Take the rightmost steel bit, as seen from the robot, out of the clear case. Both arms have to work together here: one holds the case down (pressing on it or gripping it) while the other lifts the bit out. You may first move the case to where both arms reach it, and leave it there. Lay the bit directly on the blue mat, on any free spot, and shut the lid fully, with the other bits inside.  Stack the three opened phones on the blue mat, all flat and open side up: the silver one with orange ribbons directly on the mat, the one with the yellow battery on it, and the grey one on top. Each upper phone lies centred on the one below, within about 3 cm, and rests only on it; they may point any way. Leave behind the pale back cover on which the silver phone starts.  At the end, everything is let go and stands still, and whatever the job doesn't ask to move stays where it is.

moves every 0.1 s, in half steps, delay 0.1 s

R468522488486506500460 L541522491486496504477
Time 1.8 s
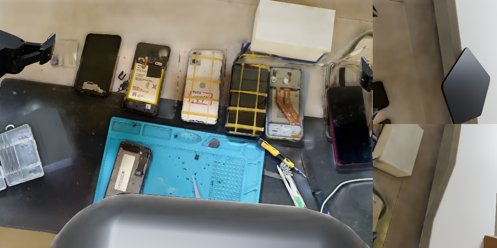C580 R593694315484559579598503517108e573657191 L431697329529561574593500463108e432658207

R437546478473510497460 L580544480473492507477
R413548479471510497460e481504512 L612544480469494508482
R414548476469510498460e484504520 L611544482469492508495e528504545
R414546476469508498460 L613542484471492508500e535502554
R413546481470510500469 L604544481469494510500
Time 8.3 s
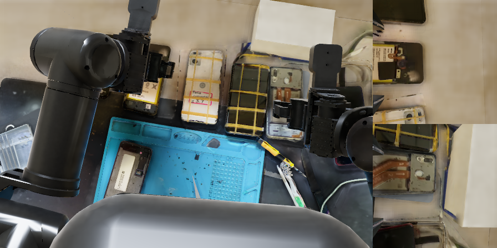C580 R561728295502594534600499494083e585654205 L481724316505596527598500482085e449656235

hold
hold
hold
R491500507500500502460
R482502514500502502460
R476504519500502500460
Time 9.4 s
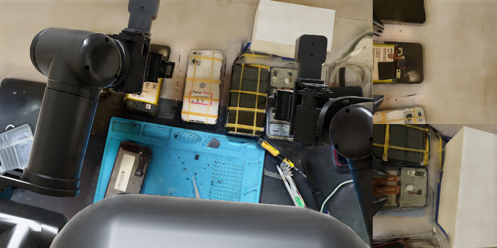C580 R554729300502594534600500493025e580655210 L481724316505596527598500482085e449656235

R497512504e515494510
R504510500
R507510495
R511512491
R519512488
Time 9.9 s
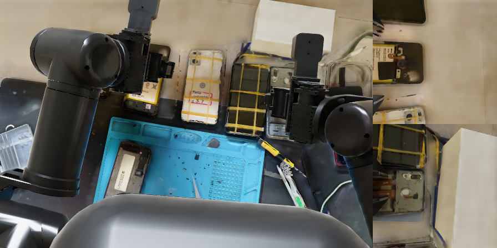C580 R554730301501594535600501493025e582654211 L481724316505596527598500482085e449656235

R528512484
R534512484
R536512483
R534512484
R534512484
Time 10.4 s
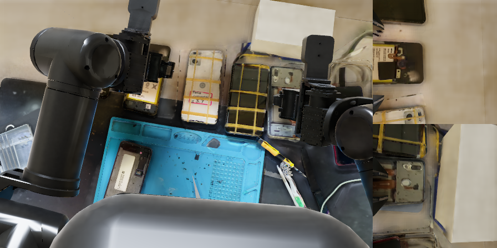C580 R558730301501593535600502493024e585654210 L481724316505596527598500482085e449656235

R524512485
R514512486
R506512487
R506512487
R506512487
R506512487
R506512487
R506512487
R503500490496500499540
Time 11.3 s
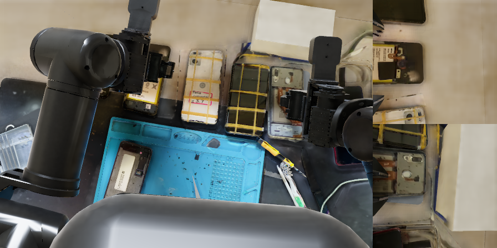C580 R561730300501594535600501493024e586653210 L481724316505596527598500482085e449656235

R501490490496500499540
R494478499500500500540
R491472505502500500530
R456482499501502510518
R421490496503502522508
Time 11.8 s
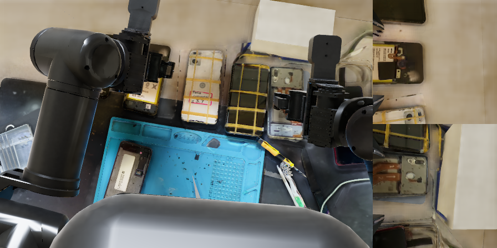C580 R559727299501594534600501493078e585654209 L481724316505596527598500482085e449656235

R392498487502504530500
R379504485502504534500
R410514489501502522500
R451522494
R482516500
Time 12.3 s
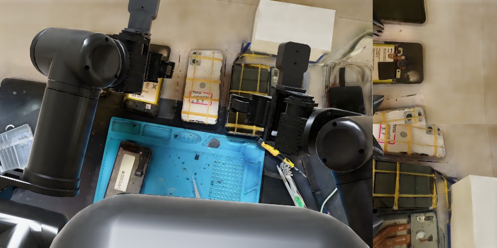C580 R535729297482592536597522490083e577656206 L481724316505596527598500482085e449656235

R492504501e507498505
Re511496505
hold
hold
hold
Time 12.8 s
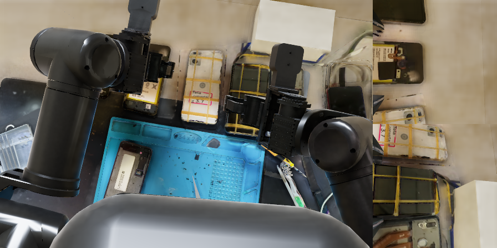C580 R534729297482592536597523491083e577656206 L481724316505596527598500482085e449656235

R499502488
R497502474
R495510474
R494516485
R497514494e514496502
R500514496e519494506
